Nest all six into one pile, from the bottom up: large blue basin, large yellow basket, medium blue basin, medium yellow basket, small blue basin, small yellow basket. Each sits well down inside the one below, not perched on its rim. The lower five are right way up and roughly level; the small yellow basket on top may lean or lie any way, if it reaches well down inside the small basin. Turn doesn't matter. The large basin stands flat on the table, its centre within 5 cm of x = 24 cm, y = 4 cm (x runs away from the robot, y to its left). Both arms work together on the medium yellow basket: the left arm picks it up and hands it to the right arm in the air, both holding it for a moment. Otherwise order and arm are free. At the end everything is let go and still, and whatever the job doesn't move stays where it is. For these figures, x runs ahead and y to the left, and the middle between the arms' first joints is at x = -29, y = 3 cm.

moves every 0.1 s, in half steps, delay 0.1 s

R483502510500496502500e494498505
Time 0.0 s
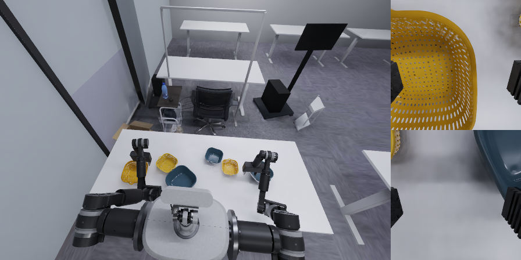C549 R607790391500600502600500492080e609770324 L397790412501600502599499489080e416767345

R435508534503482510500e477494516
R369512559504466518500e455486532 L498498502
R304510573506454526500e436478546
R256504571507446529500e423468556
R226496552507442529500e413458560
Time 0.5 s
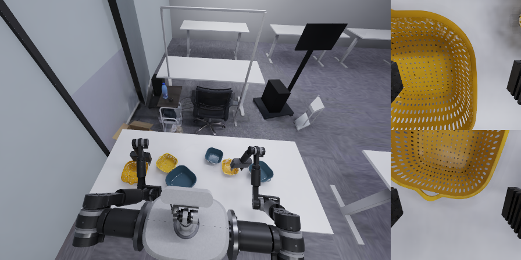C549 R570793405483598502596517523080e599766332 L397790412501600502599499489080e416767345

R215486527507442527500e411450561
R227482502504446524500e413444556
R259482481504452518500e420442550
R302486468503462512500e431448539
R356492469503472508500e446458527
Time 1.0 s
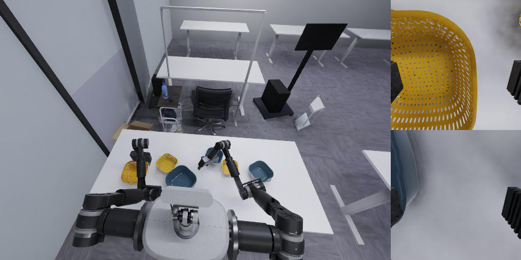C549 R506791405465593493572532562080e581755344 L397790412501600502599499489080e416767345

R416494480502482504500e467474517
R467496493500494502500e487488507
R492496501
R496498500
hold
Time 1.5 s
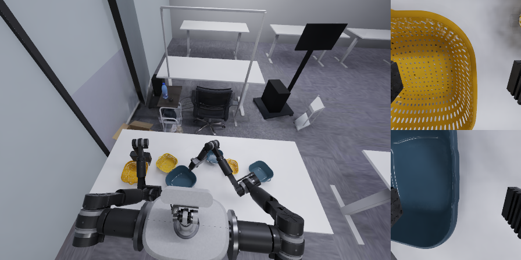C549 R496790402464593491567532567080e575750347 L397790412501600502599499489080e416767345

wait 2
R492506503500498500460
R486512503502498500460
R482516502500498500467
R484516502500498500486
R486518499500498500494
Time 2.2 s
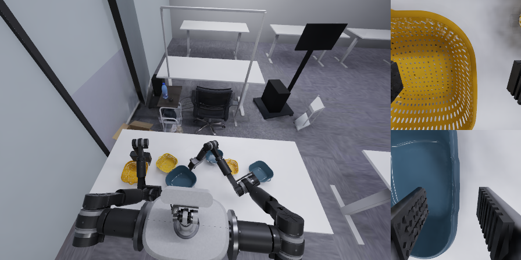C549 R493793403464593491566532568035e573750347 L397790412501600502599499489080e416767345

R486520497
R488520497e505494506
R490520497e507494505
R494522501
R492522499
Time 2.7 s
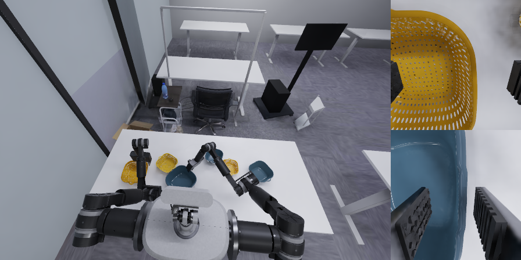C549 R490798403464593491566532568034e572749347 L397790412501600502599499489080e416767345

R492520497500500500485
R492516497500500500485
R496510496498500500475
R498502498498500500480e507496505
R500500500500500500495e509496505
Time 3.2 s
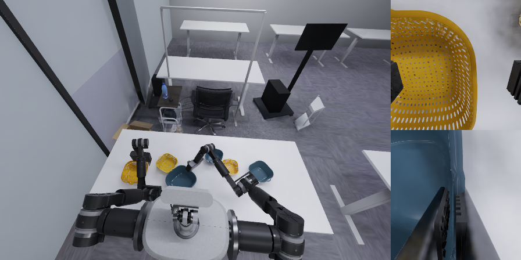C549 R488801402464593490565533568002e572749347 L397790412501600502599499489080e416767345

hold
hold
hold
R500488500
R500476500
R498470502
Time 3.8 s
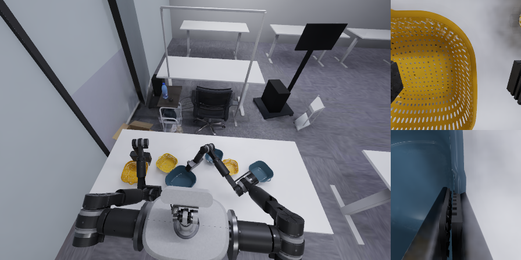C549 R488799402464593491566532568002e572748348 L397790412501600502599499489080e416767345

R498470502
R498470500
R500470500
R500470502e513484515
R500470502e514482517
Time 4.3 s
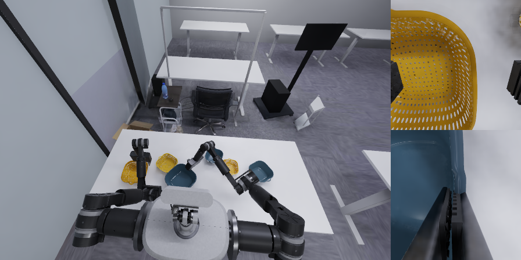C549 R488792402463593490566533568002e573746349 L397790412501600502599499489080e416767345

R502484504
R500496502
hold
hold
R509498505500508502499e506510495
R536498521500528502499e518532480
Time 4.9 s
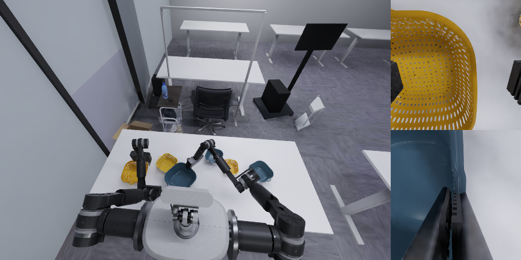C549 R488789403463593492567532567002e575747349 L397790412501600502599499489080e416767345

R576502537498552502499e531556463
R613506546498570502499e541570446
R637512545500576500499e545572440
R634516534500568500499e541562444
R596514517500546500499e528540461
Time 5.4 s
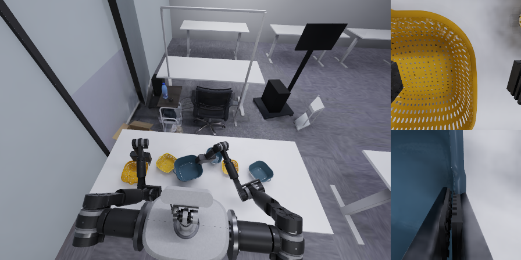C549 R516790414465593514593533518002e582759340 L397790412501600502599499489080e416767345

R543508504500518500499e512516483
R508502499
hold
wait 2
R500510500
R500522500
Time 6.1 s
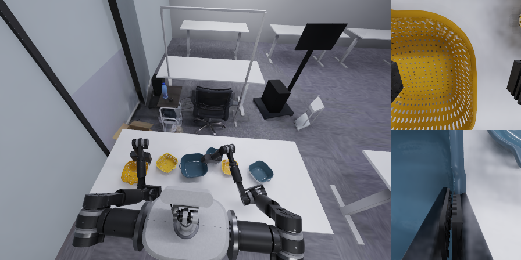C549 R522792414466593516594532511002e585763336 L397790412501600502599499489080e416767345

R500528498
R500528498
R500528500
R500528498
R500524498
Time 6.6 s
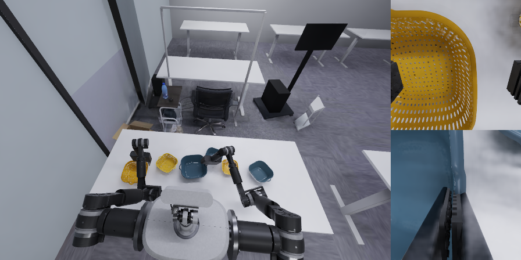C549 R522798414466593517594533511002e585765334 L397790412501600502599499489080e416767345

R502520498
R500510498498500500521
R500504500500500500521
R500500502500500500510
hold
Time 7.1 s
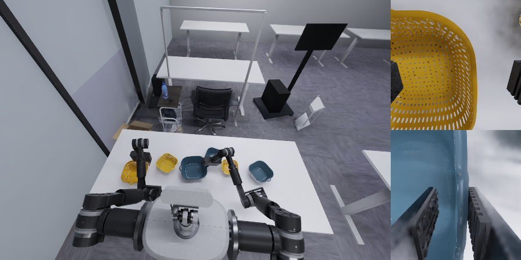C549 R522801414466593516594533510023e586765333 L397790412501600502599499489080e416767345

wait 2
R504490498
R508478495
R510472497
R510472497
R512474497
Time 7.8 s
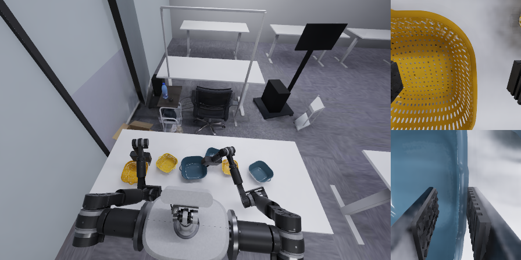C549 R523796413466593516594533511023e586765334 L397790412501600502599499489080e416767345

R512474497
R512474497500500500522
R510472497500500500522
R506484499502500500508
R502494502
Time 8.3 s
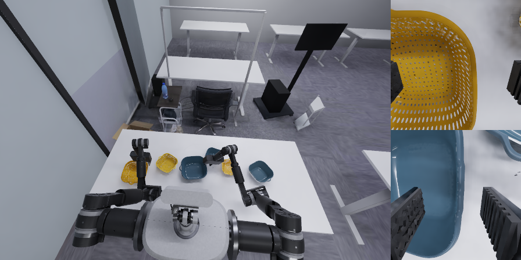C549 R525790412466593516594533511045e588764335 L397790412501600502599499489080e416767345

hold
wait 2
R513504509498506496500e500496504
R553512529495518488500e505490512
R603518553492534481500e512484521
R649520566489548473500e517476529
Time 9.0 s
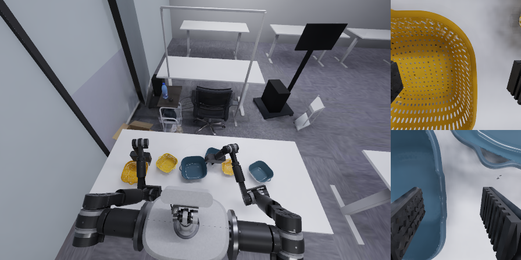C549 R537792418476595517597525497045e589761338 L397790412501600502599499489080e416767345

R685518567487558469500e521468536
R708510557485566467500e526462540
R719500538483572465500e528458544
R715488518483572465500e528454544
R697478499483566467500e528454540
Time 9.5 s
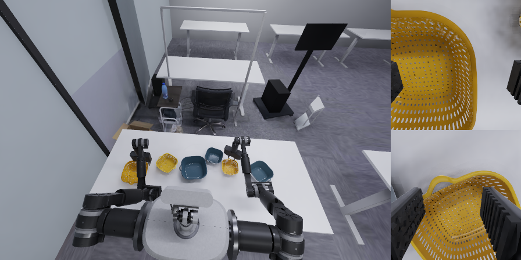C549 R590795429515599505579491439045e595753346 L397790412501600502599499489080e416767345

R669472484483560473500e525458536
R636472475486550477500e521464528
R598476477490538483500e516472521
R555484485495522490500e511482511
R522492496498508498500e505492506
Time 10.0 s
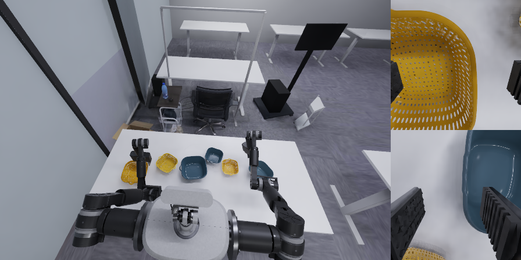C549 R622789424532594484545471416045e600746353 L397790412501600502599499489080e416767345

R504498500
hold
hold
hold
L490500501e496498504
L464500499498498498500e489494511
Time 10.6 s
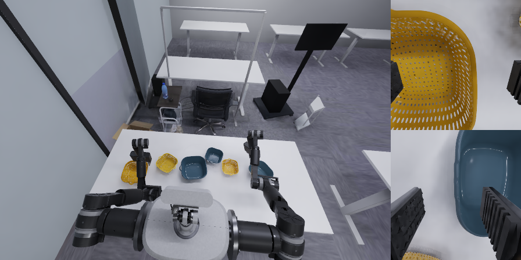C549 R623789424531594484544470415045e600745353 L397790412501600502599499489080e415767346

L429500495494496497500e476490522
L401498491491494495500e467484533
L384496487493492491500e460478540
L382494479495490484500e458474542
L387494473496490482500e456470544
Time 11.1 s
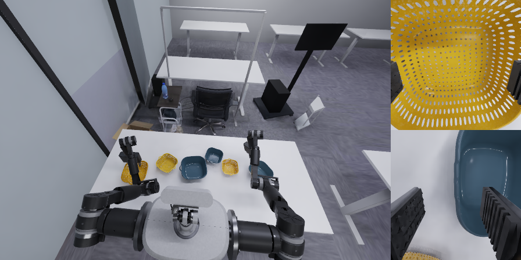C549 R623789424531594484544470415045e600745353 L373790409509600495599491493080e408763352

L401492471500492480500e458468542
L417492472504492478500e462468540
L435494476504492480500e467470533
L456494482504494484500e474476527
L477496490505498489500e485484515
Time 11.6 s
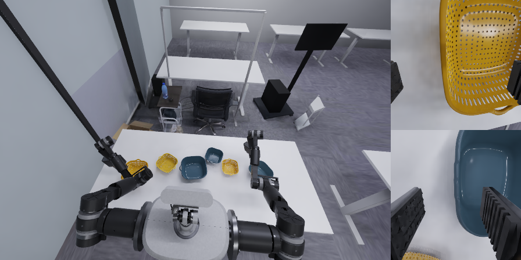C549 R623789424531594484544470415045e600745353 L354789402526596498596474497080e400757360

L492498497e493494507
hold
hold
hold
hold
L502510500500500500460
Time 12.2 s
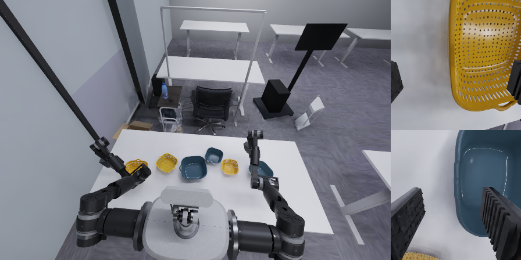C549 R623789424531594484544470415045e600745353 L353789401528596499596472497080e399756361

L504522500500500500460
L506526499498498500468
L508528497498498500486
L508528497500500500493
L508526497
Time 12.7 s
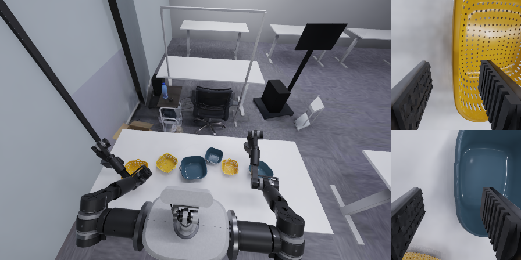C549 R623789424531594484544470415045e600745353 L353795402528596500596472498034e400757360

L506516497
L506516499
L506518499
L506516497
L506516499500500498485
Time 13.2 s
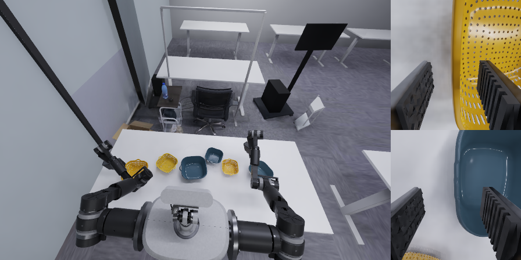C549 R623789424531594484544470415045e600745353 L355799401528596500596472498033e402759358

L506516499500500498485
L504510500500500500493e495512488
L502504500500500500480e493510491
L498502498498500500481
hold
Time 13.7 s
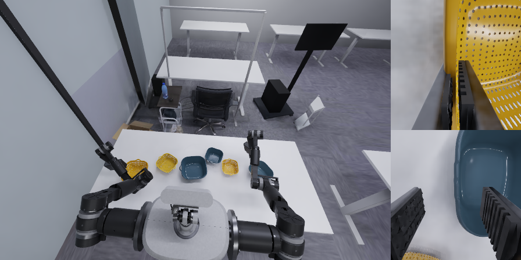C549 R623789424531594484544470415045e600745353 L356802401529596499596471498002e402760356

hold
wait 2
L500488500
L500476500
L500470500
L500470500
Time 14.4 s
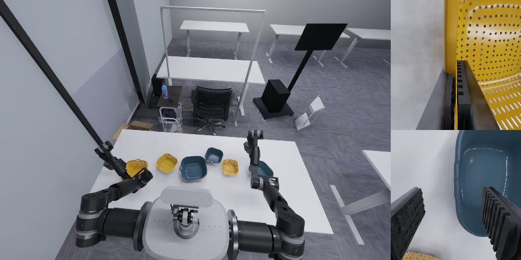C549 R623789424531594484544470415045e600745353 L356798401529596499596471498002e401759357

L498470502
L498482502
L498494502
hold
hold
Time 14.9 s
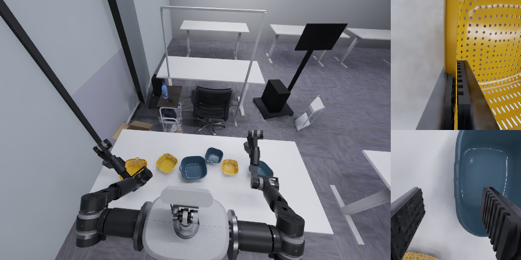C549 R623789424531594484544470415045e600745353 L356794401529596499596471498002e401758359

L500500504e502502498
L503496512502500502499e500502498
L506488524505498506499e500502500
L511482535505496508499e498500500
L517478549505496508499e496500502
L524474558507498507499e492500503
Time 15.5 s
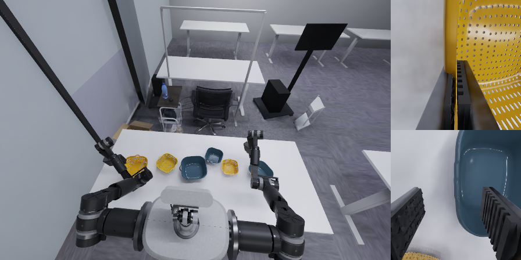C549 R623789424531594484544470415045e600745353 L358790409524597503597476501002e400758359

L532468563509498507499e492500503
L543464568509496507499e494500503
L555460571511496507499e494500505
L567460572511496507499e494500503
L581460569511498505499e494500505
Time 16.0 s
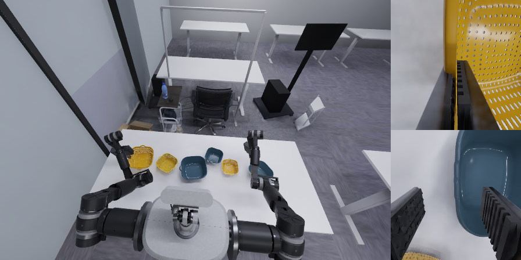C549 R623789424531594484544470415045e600745353 L371781427519597513598481504002e399758360

L596460563510498503499e496500504
L610462554510498501499e496500504
L621468543508500499499e496500504
L630472532506500495499e499498506
L638478519504502496499e501498506
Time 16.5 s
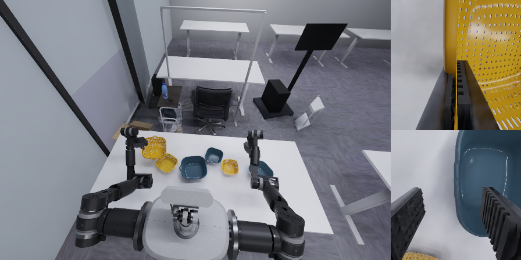C549 R623789424531594484544470415045e600745353 L401772441519596521598479505002e398758361

L643484503502502496499e500500504
L643490486499502494499e500500504
L642498473497504494499e502500504
L637504461493504495499e504500504
L630510448491502495499e504498504
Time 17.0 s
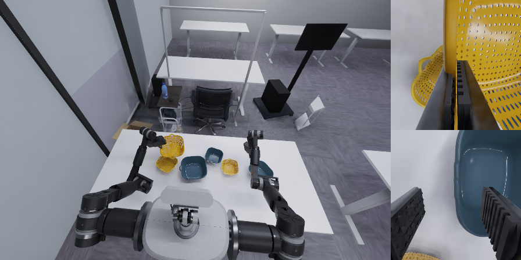C549 R623789424531594484544470415045e600745353 L438769437525595519596473506002e399758362

L619514439489502495499e504500504
L608518434490504497499e506500501
L594520431490502499499e506500501
L582522430488502499499e504500502
L568522435488502499499e504500502
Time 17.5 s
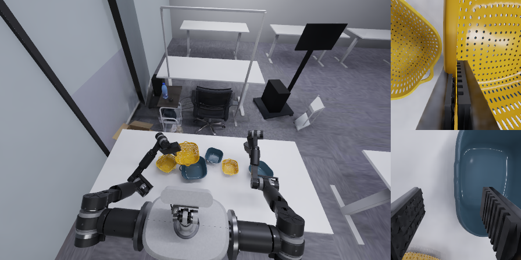C549 R623789424531594484544470415045e600745353 L466773419529595509595471508002e400757363

L553518443490502501499e504500502
L540516452492502501499e504500500
L529512465e502500500
L516508478498500502499e502500500
L505502491e502500500
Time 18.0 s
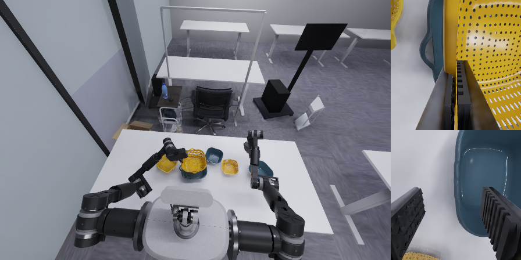C549 R623789424531594484544470415045e600745353 L476777409528596503595471509002e400758363

hold
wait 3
L500512500
L500522500
L500526498
L500526498
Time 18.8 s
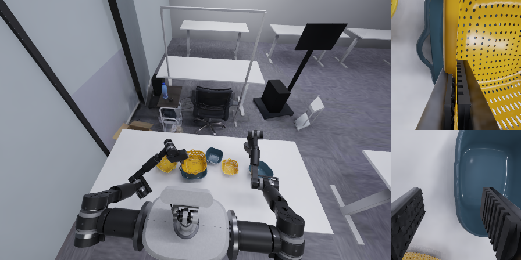C549 R623789424531594484544470415045e600745353 L476780408528596503595472510002e400759362

L500526498
L500526498e482504498
L500528498e482502500
L496528500
L498526500
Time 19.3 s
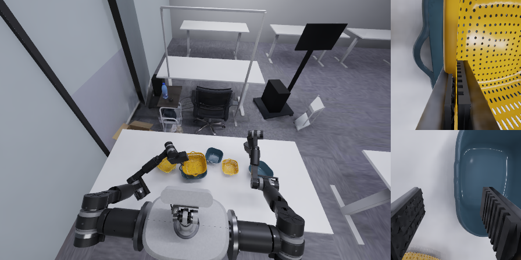C549 R623789424531594484544470415045e600745353 L476787408528596503595472510002e397760361

L500526498
L500528498
L500528498
L498526498
L498526498
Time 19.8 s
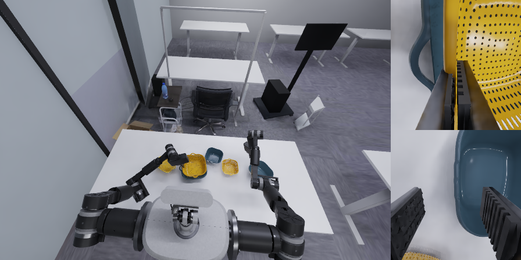C549 R623789424531594484544470415045e600745353 L476793408528596503595472510002e396762359

L498522500
L500520500
L502512500500502500514
L504504500500502500513
L502500500500500500505
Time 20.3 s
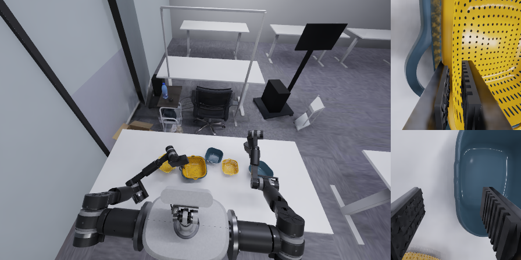C549 R623789424531594484544470415045e600745353 L477797408528596503595472509015e395764357

hold
L498488500
L496476500
L496472500
L498470500
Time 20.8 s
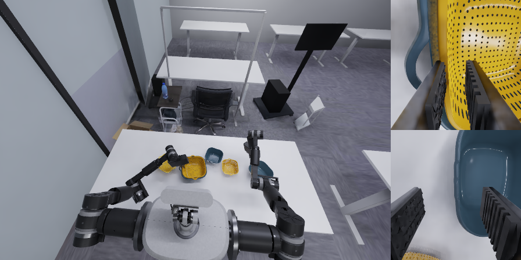C549 R623789424531594484544470415045e600745353 L476794408528596503596472509015e395763358

L496470500
L496470500
L496470502500500500530
L498470502500500498530
L500482502500500498515
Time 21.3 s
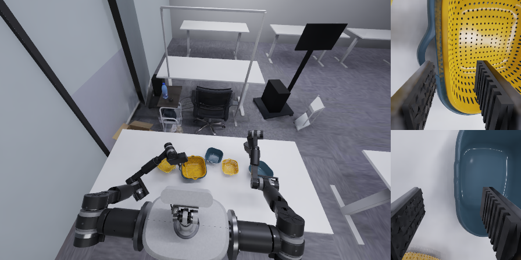C549 R623789424531594484544470415045e600745353 L474787408528596502596472509044e396761360

L500494500
hold
hold
L490502503498494500500e498504496
L462504506489482495500e485514485
L429508509481466490500e467526471
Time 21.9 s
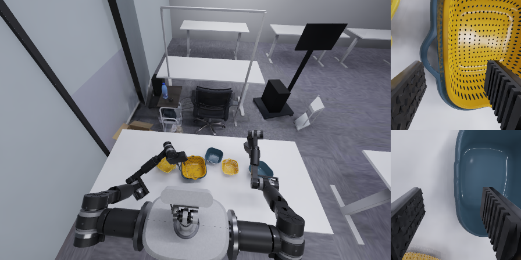C549 R623789424531594484544470415045e600745353 L472785408530595501594470515044e394762359

L394514510475454488500e454536456
L368518506471446487500e447540445
L356520502471442487500e444540439
L353520496475444488500e446538437
L366516489479450490500e452530440
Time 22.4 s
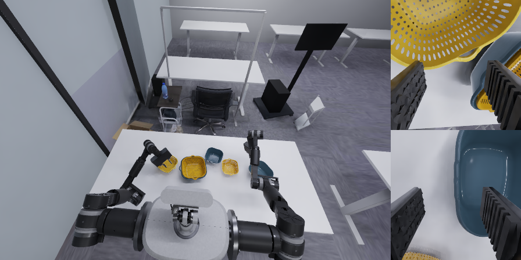C549 R623789424531594484544470415045e600745353 L440789409542591495571470563044e383770348

L392514486483460494500e463522451
L433510490490476497500e477514470
L473504494496490498500e491506487
L494500499
hold
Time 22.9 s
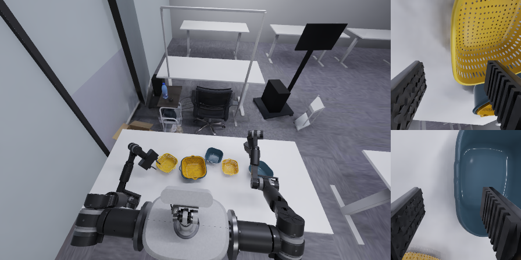C549 R623789424531594484544470415045e600745353 L425791407546589496556474578044e377774340

hold
hold
R506510497500500500488
R512518495500500500488
R511524493500500500495
R511524493
